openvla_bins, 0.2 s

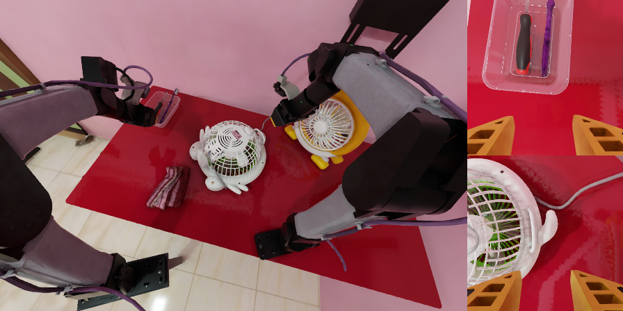R 152 -113 540, -38 29 88, 84 -30 46, 37. L -307 -134 571, 3 -7 100, 98 22 -2, 43. Camera 568, 10 -49 -87

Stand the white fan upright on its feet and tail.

128 128 127 128 128 129 98 117 149 101 135 125 119 154
